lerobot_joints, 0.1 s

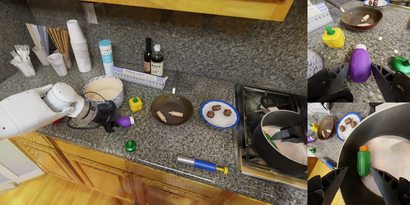R joints 38 -47 -74 -48 93 47 74, 515 -380 121, 18 45 -87, 27 -88 -40, 56. L joints -25 -27 43 -85 -70 19 -40, 530 232 24, 35 -54 -77, -85 -53 -1, 50. Camera 87 -15 668, 68 15 -72, 21 -98 0
{"right_j1.pos": 38.0, "right_j2.pos": -46.8, "right_j3.pos": -73.9, "right_j4.pos": -48.2, "right_j5.pos": 93.3, "right_j6.pos": 47.4, "right_j7.pos": 74.0, "right_grip.pos": 72, "left_j1.pos": -24.7, "left_j2.pos": -27.0, "left_j3.pos": 43.0, "left_j4.pos": -85.3, "left_j5.pos": -70.1, "left_j6.pos": 18.9, "left_j7.pos": -40.0, "left_grip.pos": 64}

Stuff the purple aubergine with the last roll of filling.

{"right_j1.pos": 41.9, "right_j2.pos": -48.1, "right_j3.pos": -75.1, "right_j4.pos": -47.3, "right_j5.pos": 91.6, "right_j6.pos": 49.7, "right_j7.pos": 77.1, "right_grip.pos": 70, "left_j1.pos": -24.7, "left_j2.pos": -27.0, "left_j3.pos": 43.0, "left_j4.pos": -85.3, "left_j5.pos": -70.1, "left_j6.pos": 19.0, "left_j7.pos": -40.0, "left_grip.pos": 10}
